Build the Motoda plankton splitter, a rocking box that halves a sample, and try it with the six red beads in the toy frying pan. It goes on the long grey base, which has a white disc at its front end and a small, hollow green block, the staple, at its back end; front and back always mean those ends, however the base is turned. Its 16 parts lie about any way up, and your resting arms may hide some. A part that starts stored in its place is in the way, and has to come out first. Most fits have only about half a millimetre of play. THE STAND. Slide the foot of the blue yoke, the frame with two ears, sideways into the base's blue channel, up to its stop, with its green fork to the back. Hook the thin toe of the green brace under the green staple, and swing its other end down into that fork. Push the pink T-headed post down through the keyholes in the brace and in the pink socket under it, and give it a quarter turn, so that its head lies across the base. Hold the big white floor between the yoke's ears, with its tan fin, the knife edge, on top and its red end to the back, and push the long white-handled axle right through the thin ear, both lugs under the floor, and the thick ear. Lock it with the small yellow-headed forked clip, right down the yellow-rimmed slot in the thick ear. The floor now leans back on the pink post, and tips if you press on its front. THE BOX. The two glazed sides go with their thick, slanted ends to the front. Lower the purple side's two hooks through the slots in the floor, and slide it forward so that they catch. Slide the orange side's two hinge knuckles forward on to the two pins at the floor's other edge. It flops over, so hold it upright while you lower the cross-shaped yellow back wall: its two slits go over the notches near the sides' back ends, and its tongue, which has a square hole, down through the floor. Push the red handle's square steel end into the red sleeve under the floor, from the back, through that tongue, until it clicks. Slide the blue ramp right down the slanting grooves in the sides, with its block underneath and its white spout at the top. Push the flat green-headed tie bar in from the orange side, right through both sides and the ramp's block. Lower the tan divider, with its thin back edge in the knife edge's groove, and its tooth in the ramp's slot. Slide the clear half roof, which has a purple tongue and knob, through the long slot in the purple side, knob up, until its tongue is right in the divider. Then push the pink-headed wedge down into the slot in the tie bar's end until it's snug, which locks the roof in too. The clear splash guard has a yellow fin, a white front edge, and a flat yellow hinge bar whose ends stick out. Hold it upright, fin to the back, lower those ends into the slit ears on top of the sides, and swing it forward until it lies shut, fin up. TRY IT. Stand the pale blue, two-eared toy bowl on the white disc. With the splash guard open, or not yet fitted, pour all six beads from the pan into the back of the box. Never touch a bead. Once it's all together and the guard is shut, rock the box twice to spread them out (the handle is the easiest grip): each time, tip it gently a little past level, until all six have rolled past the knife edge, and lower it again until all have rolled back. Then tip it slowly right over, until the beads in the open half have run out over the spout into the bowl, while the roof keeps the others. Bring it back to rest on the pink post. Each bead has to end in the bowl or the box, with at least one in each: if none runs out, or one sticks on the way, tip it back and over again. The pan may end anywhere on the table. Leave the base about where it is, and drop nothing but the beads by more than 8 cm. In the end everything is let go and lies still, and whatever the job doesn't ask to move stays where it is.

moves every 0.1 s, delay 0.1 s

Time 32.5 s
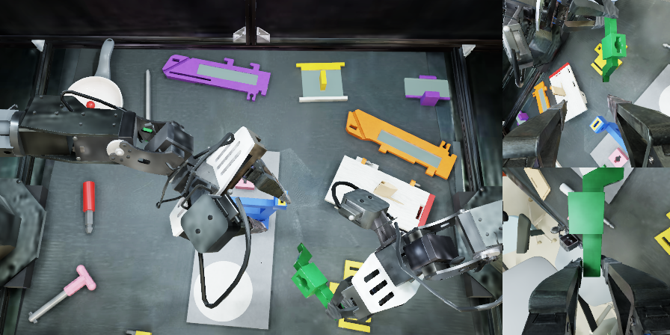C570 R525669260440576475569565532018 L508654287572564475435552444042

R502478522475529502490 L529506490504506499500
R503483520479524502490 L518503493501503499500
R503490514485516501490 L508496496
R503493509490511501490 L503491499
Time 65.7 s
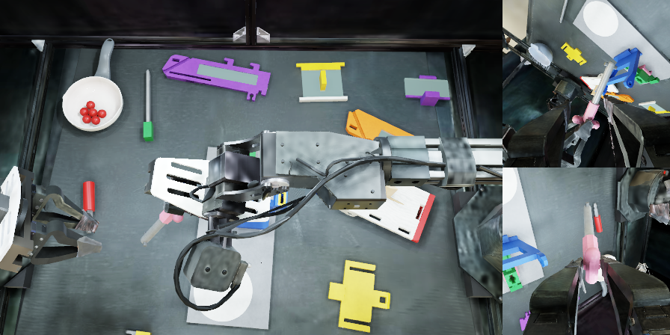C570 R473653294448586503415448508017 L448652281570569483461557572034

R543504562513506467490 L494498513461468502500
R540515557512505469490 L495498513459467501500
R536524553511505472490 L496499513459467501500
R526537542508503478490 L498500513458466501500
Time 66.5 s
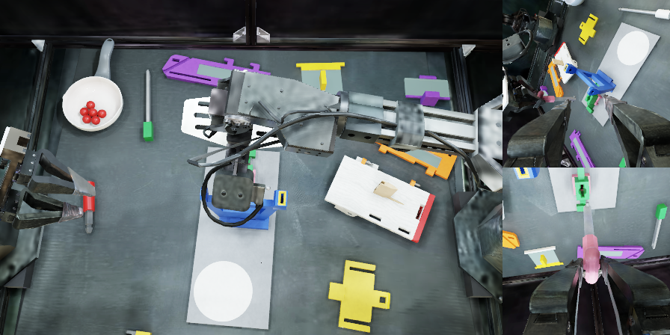C570 R495665323499597524401496512017 L446647291584552486448570451034

R499533495502497496490 L501503516461467501500
R499523495502498496490 L502497514463469499500
R499516495501498497490 L503491514465471498500
R500511497500498497490 L504492512472476498500
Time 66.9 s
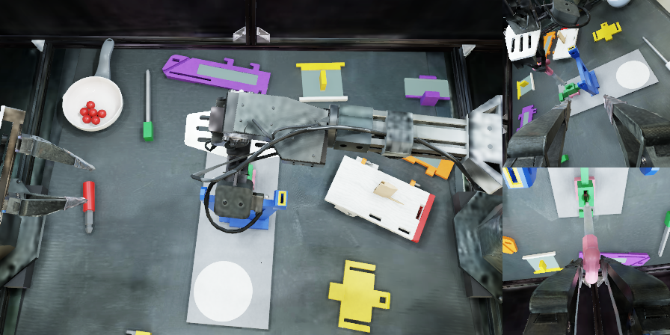C570 R495673323501597526401498511017 L446646296587549498480532407034

R500511498500498497490 L504494509477480498500
R500510498500498497490 L503498506484487500500
R500510499500499497490 L503499503489492500500
R500507499 L503500502495496500500
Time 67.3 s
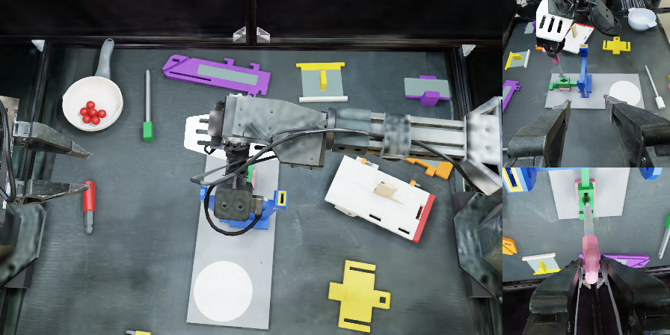C570 R495674323502597526401499511017 L446644299588548505504503400034

R500504499 L503501501
R500502499 L503501501
L503501500
L502501500
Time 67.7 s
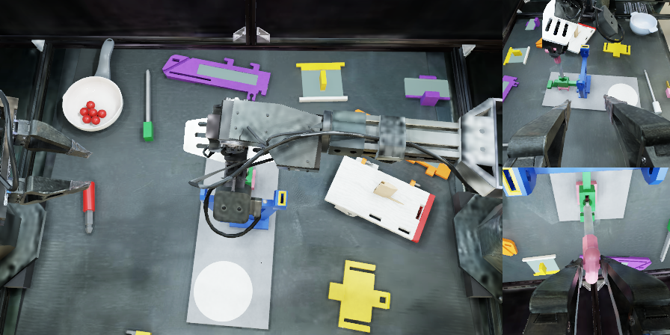C570 R495675323503597526401500510017 L446644300588547506507500400034

L502502499
L502501499
hold
hold
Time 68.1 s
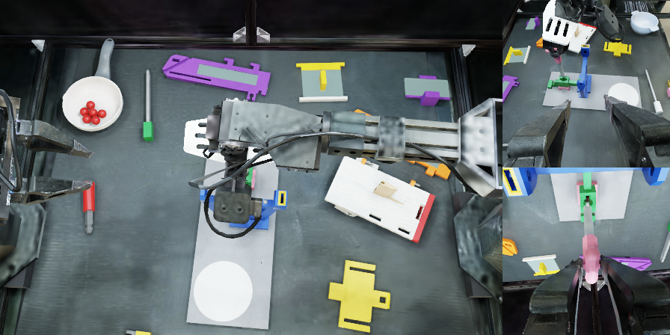C570 R495675323503597526400501510017 L447644300588548506507500400034

hold
hold
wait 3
R500502500501499500490
R499505500
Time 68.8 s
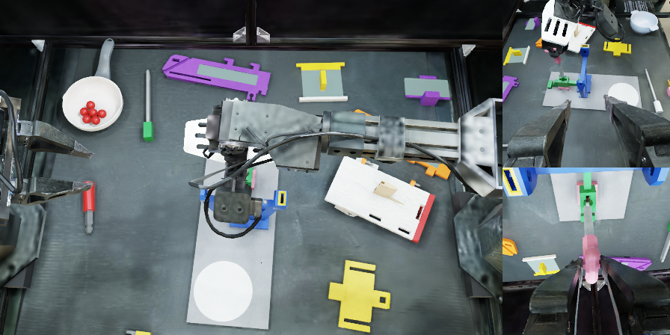C570 R495675323503596526400501510017 L447644300588548506507501400034

R499508499
R499509499501498500490
R500508499
R500504499
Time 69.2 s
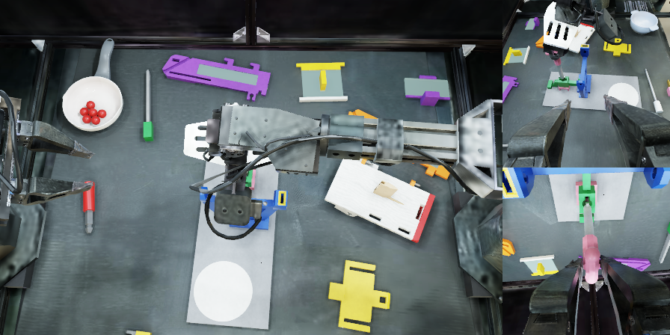C570 R494677323503596527400500508017 L447644300588548506507501400034

hold
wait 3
R500504500
R500506500
R500509500
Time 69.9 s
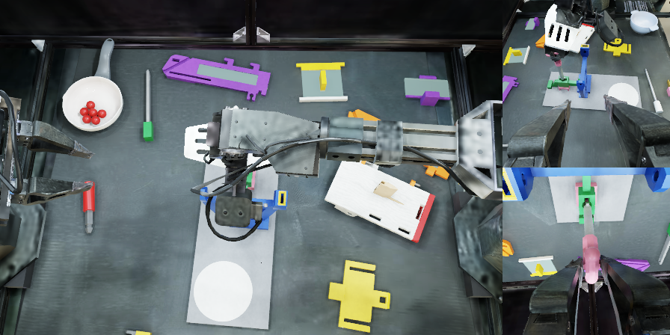C570 R494678323502596528400500508017 L447644300588548506507501400034

R499510499
R500511499
R500512500
R500514500
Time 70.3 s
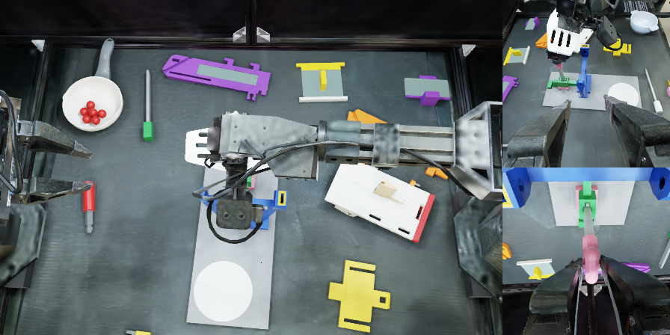C570 R494681323502596528400501507017 L447644300588548506507501400034

R500515500
R500515500
R499515500
R500515500
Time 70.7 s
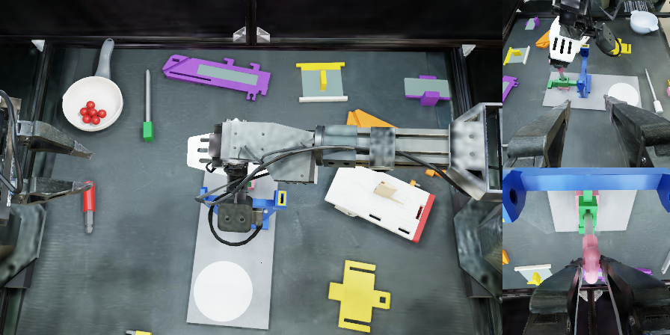C570 R494686323502596528400501507017 L447644300588548506507501400034

R500514500
R500511499
R501508499499501500490
R501505499
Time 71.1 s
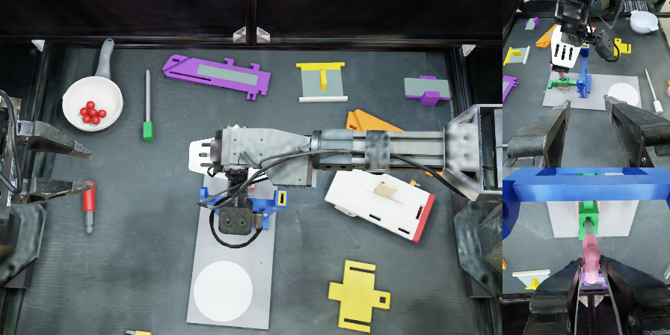C570 R494690323502596528400501507017 L447644300588548506507501400034

R501505498
R500502500
R500500500
hold
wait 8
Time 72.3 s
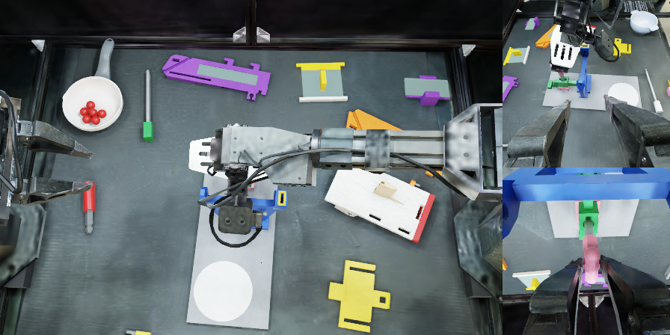C570 R494690323503596527400501507017 L447644300588548506507500400034

hold
R497497500500500501490
R494494500500501502490
R495494500499507502490
R497494500499513502490
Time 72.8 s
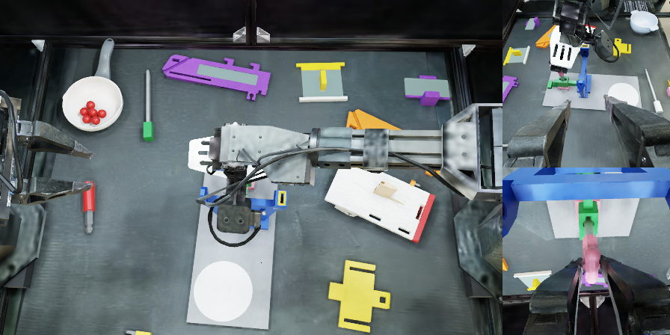C570 R494690323504596527400501510017 L447644300588548506507500400034

R497494503500511502490
R498494506501506502490
R498494506500515503490
R498494505500526502490
